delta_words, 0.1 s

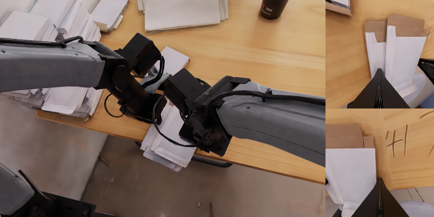R 44 544 193, -3 99 14, 88 9 -47, 0. L -67 539 250, 34 94 -7, 83 -33 -44, 0. Camera 558, -9 88 46, 100 10 0

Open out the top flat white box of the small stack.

R left 19 up 6 away 9 tipaway 1 tipleft 1 L right 0 tipaway 0
